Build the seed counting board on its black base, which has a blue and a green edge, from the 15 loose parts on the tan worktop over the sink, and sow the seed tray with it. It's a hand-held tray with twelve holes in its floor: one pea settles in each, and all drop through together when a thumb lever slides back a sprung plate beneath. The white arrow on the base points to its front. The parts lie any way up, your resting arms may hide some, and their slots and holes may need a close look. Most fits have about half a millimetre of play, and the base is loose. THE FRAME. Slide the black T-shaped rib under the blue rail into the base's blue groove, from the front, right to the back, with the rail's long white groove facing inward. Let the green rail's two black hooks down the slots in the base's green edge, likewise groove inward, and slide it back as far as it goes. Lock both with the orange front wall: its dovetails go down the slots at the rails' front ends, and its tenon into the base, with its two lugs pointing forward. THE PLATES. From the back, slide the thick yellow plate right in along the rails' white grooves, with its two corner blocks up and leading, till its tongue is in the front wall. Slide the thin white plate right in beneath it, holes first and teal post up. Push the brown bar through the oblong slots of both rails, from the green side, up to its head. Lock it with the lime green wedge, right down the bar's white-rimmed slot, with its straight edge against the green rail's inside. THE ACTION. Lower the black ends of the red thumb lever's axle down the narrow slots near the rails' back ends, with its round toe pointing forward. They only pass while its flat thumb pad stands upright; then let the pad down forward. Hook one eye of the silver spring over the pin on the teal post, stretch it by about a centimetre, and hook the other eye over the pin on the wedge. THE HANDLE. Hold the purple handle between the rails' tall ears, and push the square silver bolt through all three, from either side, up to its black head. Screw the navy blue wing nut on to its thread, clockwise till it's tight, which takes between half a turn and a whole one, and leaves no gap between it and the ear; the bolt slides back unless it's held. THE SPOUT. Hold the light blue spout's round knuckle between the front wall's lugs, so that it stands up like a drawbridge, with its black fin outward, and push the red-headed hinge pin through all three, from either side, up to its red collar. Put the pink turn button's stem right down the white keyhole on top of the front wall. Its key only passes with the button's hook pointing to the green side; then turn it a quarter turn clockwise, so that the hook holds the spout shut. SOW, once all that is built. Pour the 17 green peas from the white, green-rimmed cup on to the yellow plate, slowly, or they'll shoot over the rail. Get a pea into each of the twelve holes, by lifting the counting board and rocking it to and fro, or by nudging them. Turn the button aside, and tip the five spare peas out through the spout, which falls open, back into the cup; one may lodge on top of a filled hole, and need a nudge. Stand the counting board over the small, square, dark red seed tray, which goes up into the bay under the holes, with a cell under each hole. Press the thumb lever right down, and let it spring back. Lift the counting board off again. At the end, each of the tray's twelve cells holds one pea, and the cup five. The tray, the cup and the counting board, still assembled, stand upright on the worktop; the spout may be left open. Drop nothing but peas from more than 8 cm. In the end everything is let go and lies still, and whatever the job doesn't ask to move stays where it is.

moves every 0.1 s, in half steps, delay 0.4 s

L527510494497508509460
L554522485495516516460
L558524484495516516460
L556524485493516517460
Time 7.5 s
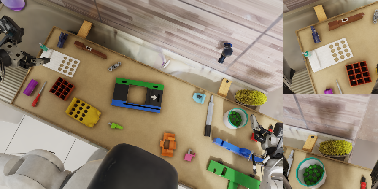C578 R604710278512528595599502487120e584745162 L413704336557558558571501429120e357717243

L562526485494518521468
L556524485495516518482
L556526485495516518494
L560528484493518519500
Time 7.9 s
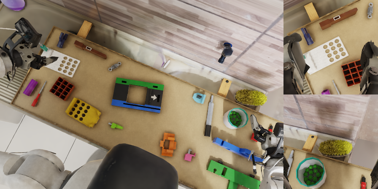C578 R604710278512528595599502487120e584745162 L422707334556566550564505423071e357712246

L554524485493516517500
L554526485493516519500
L562528483494518521500
L554526485493516517500
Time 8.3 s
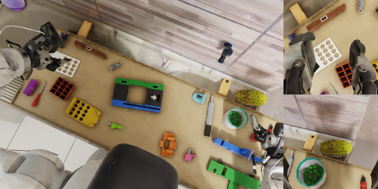C578 R604710278512528595599502487120e584745162 L434712331552574541553510416046e356703252

L554526485493516517500
L559528486493518519500
L552526486495516518500
L550528487495516518500
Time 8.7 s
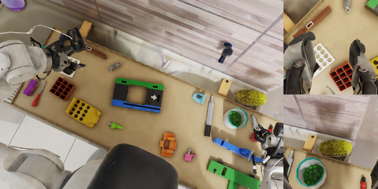C578 R604710278512528595599502487120e584745162 L446716328547582532541512409046e359691261

L558530484493518519500
L552528486493516519500
L553528488493514519500
L559530486493516519500
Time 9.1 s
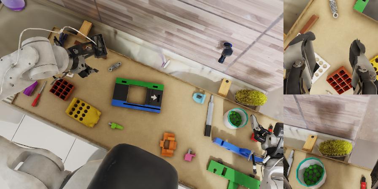C578 R604710278512528595599502487120e584745162 L458721325540589523528512405046e366678270

L553526488495516518500
L553526488495516518500
L560530486493518519500
L554528485495516516500
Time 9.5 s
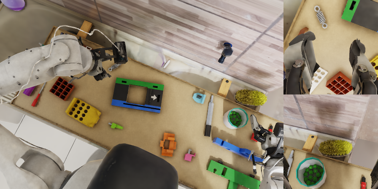C578 R604710278512528595599502487120e584745162 L469727321530594515516511402046e378667279

L553530488495516516500
L555532487495516518500e598476520
L553530488495516518500e596478514
L528518496497508511500
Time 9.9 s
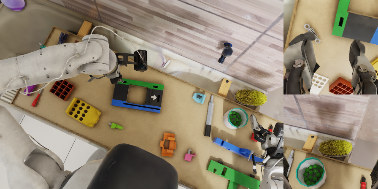C578 R604710278512528595599502487120e584745162 L481732318519598508502508400046e395659287

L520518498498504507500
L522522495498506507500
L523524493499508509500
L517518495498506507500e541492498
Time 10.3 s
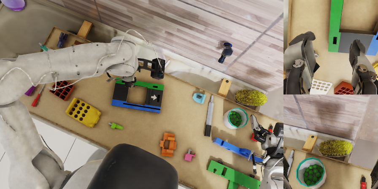C578 R604710278512528595599502487120e584745162 L491738316508600503491504401046e412656291

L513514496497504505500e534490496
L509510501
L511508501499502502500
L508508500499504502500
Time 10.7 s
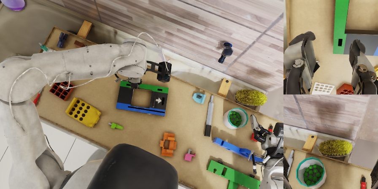C578 R604710278512528595599502487120e584745162 L495742315504600501487502401046e420656293

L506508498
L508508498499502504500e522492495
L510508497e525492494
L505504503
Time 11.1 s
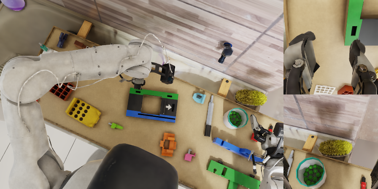C578 R604710278512528595599502487120e584745162 L497743314501600500484501401046e425655292

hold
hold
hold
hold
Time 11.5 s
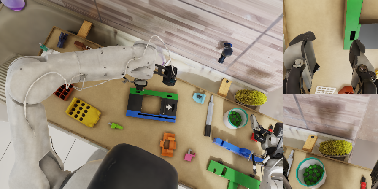C578 R604710278512528595599502487120e584745162 L499745314499600500483500401046e428655292

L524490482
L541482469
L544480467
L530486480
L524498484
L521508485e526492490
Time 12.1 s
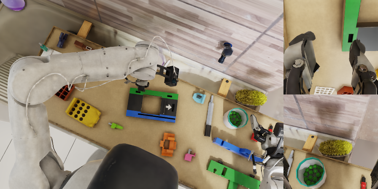C578 R604710278512528595599502487120e584745162 L502744312499600500484499401046e430654291

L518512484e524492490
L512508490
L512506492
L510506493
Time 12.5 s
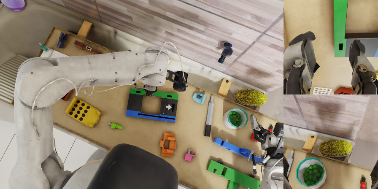C578 R604710278512528595599502487120e584745162 L508743307499600500483500401046e436653290

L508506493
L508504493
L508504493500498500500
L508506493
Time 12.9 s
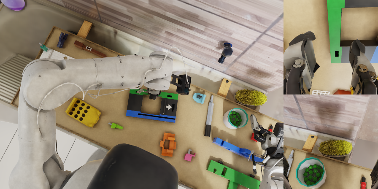C578 R604710278512528595599502487120e584745162 L511744305499600500483500401046e439652288

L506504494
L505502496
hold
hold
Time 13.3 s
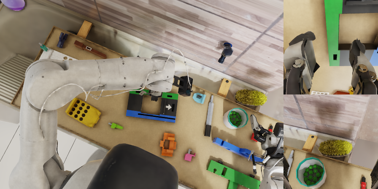C578 R604710278512528595599502487120e584745162 L512745304499600500484500401046e441653288

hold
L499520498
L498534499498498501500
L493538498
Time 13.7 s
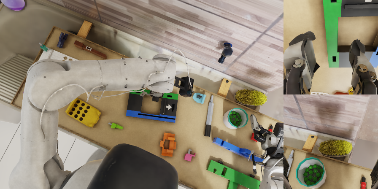C578 R604710278512528595599502487120e584745162 L513745303499600500484500401046e442653288

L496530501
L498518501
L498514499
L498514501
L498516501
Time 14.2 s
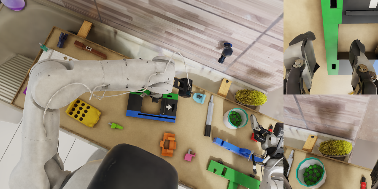C578 R604710278512528595599502487120e584745162 L513751303499600500485499401046e442655289

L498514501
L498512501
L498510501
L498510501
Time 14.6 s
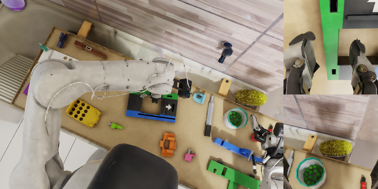C578 R604710278512528595599502487120e584745162 L513754303499600499485499401046e443657290

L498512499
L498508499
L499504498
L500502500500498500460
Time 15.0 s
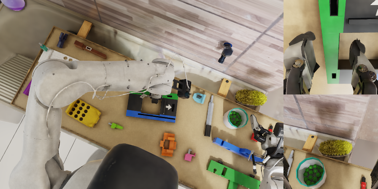C578 R604710278512528595599502487120e584745162 L513756303499600499485499401046e443657290

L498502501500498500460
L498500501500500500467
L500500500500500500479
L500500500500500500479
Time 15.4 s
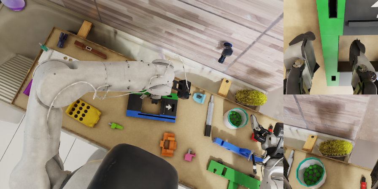C578 R604710278512528595599502487120e584745162 L513757303499600499485499401039e444658290

L498500501500500500479
hold
hold
hold
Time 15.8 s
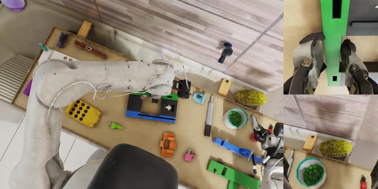C578 R604710278512528595599502487120e584745162 L513757303499600500485499401022e443658290

hold
L500482500
L500464500
L480450504501514498490
L458446505501530498490
L443464505501534498490
L443480505501534498490
L440494502499536498490
L442500503499534498490
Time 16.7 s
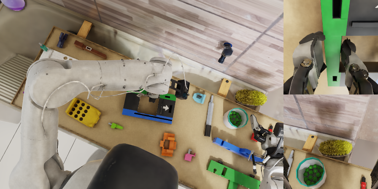C578 R604710278512528595599502487120e584745162 L509751303498600499477499403022e439655290

L465500502500520500490
L477510501500514500490
L480516502501516498490
L477520499499514498490
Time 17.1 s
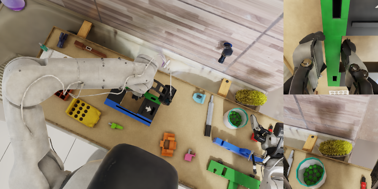C578 R604710278512528595599502487120e584745162 L496748304499600500452499412022e426652290

L480516498498510499490
L485512500498508499490e480520508
L494506502e488514508
L500506500
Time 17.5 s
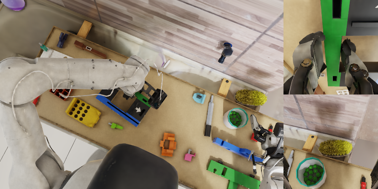C578 R604710278512528595599502487120e584745162 L490751304499600501441500419022e420654291

L504506499
L504508499
L502508499
L502508501
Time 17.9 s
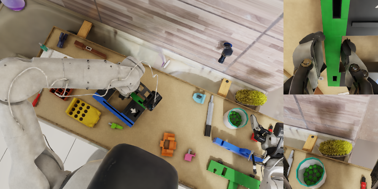C578 R604710278512528595599502487120e584745162 L487753304499600499437499422022e416657293

L502508501
L502508501
L502504501
hold
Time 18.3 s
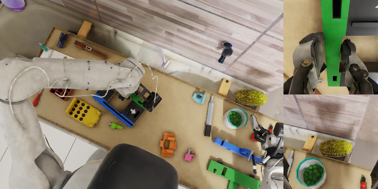C578 R604710278512528595599502487120e584745162 L487755304499600499437499422022e417658293

L504498501
L504498501
L502498501
L502498501
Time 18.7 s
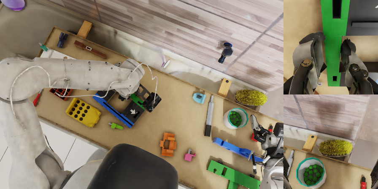C578 R604710278512528595599502487120e584745162 L486757304499600499437499422022e417659294

hold
hold
L500498500500500500518
L500498500500500500518
L500500500500500500515
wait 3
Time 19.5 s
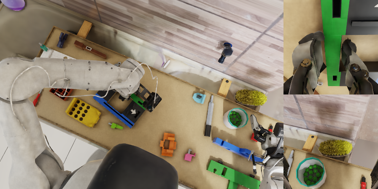C578 R604710278512528595599502487120e584745162 L487757304499600500437499422029e417659294

hold
R491508490490488495460 L500470500
R480516483480476489460 L500440500
R494508487487486491460 L502454508
R497506490489490493460 L483462512504498499500
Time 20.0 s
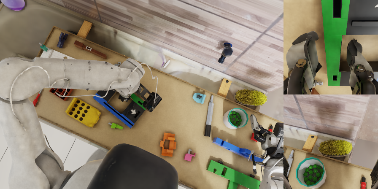C578 R604710278512528595599502487120e585745162 L487756304500600500437499422038e416658293

R488512487485484492470 L460456512502496499500
R489510485485482492485 L457448515501494498500
R489510485487482491500e522456476 L453452519500488494500
R489512485484482490500e525448471 L450452522500484492500e428506478
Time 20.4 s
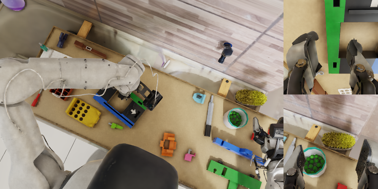C578 R601713275503537593600496499069e587741161 L486748304500600499438499422038e414654291

R489516485483484491500 L450456522500482492500
R489516485483482491500 L452460521499480490500
R485516484482480489500 L447462525499476490500
R490514486485484492500e519446481 L456470522500480492500
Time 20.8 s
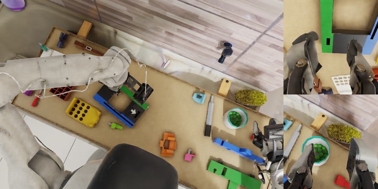C578 R598715272492546588599490513047e591735158 L477739307502600499443501418038e403652287

R487514485484482490500e519436481 L455472522499478490500
R486522481478478488500 L447470525498472488500
R490516486485484492500 L460478521500480492500
R490516486485484492500 L460480521500480492500
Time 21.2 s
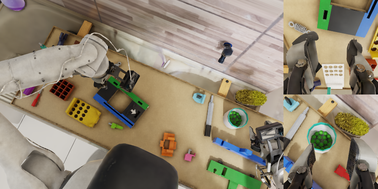C578 R595718269484557580595486528047e595727156 L467731312509600499456503410038e389655281

R482520483480476489500 L449476526499472490500
R490514486485484492500 L461480523500480492500e468508472
R490516486485486492500 L463482522499480490500e470508471
R482520483480478489500e511434503 L448478529498474488500
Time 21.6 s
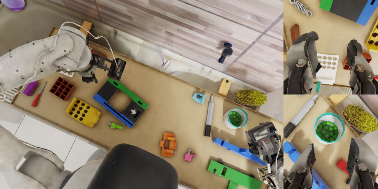C578 R592721266478567571589484543047e599716154 L458726316516599500471505404038e380659276

R490516486484484490500e507444504 L457484524500480492500
R490516486485484492500 L459484523500480492500
R482520483481478491500 L448482527499476490500
R490516486484484490500 L456484526499478490500e478516475
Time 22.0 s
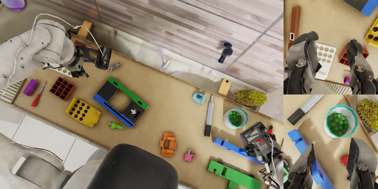C578 R588724262473577558581485557047e601707155 L449722321523597502488505401038e373663271

R490518486485484492500 L458484526499480490500e482512476
R485522484483480491500 L444482530501478491500
R488520487484484490500 L448484529499478490500
R488520487485484492500 L452486527499480490500
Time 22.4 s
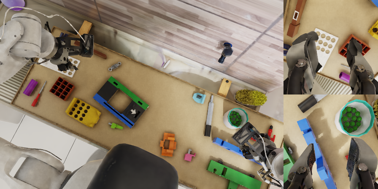C578 R585727259472584545571487569047e602695156 L439719326528596505504504400038e366670267

R486520488486484494500e495444518 L451486530500482492500e490514486
R488518489488486493500e493448517 L456490526500484494500e494500487
R495512489489490493500 L465490521501488496500
R496506495493494496500 L479492513501492496500
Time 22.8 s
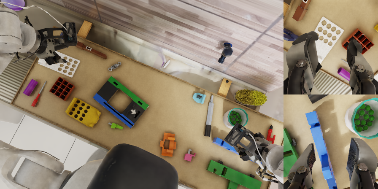C578 R583731257472590533561490579047e603686160 L429716332534594509519503402038e363675264

R494514494493492498500 L490498509499494496500
R492518494493492496500 L495502510499494498500e503472491
R490518495493492496500 L497504509499494498500e505464488
R490514495494492495500 L494504506
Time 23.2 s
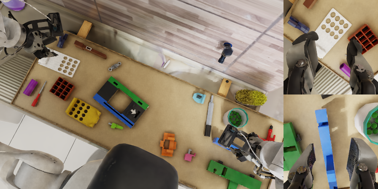C578 R581734255474594523553495584047e602678163 L421714336537592512529501404038e361676262

R494512495495494497500 L495504506500496500500
R495510497495494497500 L497502505e506468492
R495508497495496497500 L499502504499496498500e509458489
R495508497498496499500 L493502504
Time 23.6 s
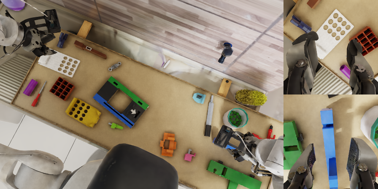C578 R579737254475595517549498587047e601675166 L420715338538591513532500405038e362673261

R495508497498496499500 L495504506
R495506497e496488507 L497502503
Le506478494
Le506478494
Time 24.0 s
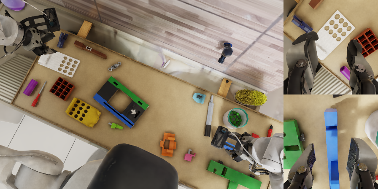C578 R578739253476596513546500589047e601673168 L420715339539591514535500406038e363668259

hold
hold
hold
hold
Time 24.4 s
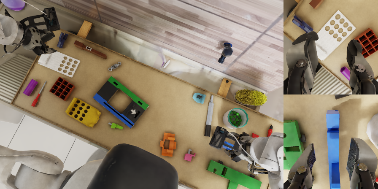C578 R577740253476596512545500590047e601672168 L420715340539591514535500406038e363666259

hold
hold
hold
hold
R495518504
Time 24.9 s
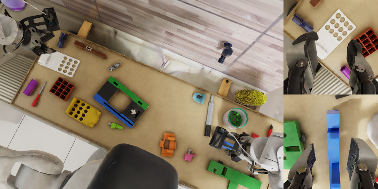C578 R577740253476596512544500590047e601672168 L419716340538591514535500406038e363665259

R492532507500498500500
R487534506
R489526505
R494516502498498501500
R496512501
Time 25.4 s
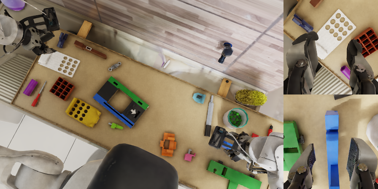C578 R577742253477596512544500590047e601672169 L419715340539591514535500406038e364665259

R497512503
R497514503
R496514501
R496512501
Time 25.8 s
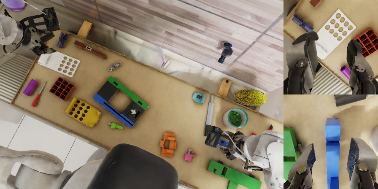C578 R575746254476596511543501590047e602673171 L419715340539591514535500406038e364665259

R496510501
R497510503e504514501
R499506502e504514499
hold
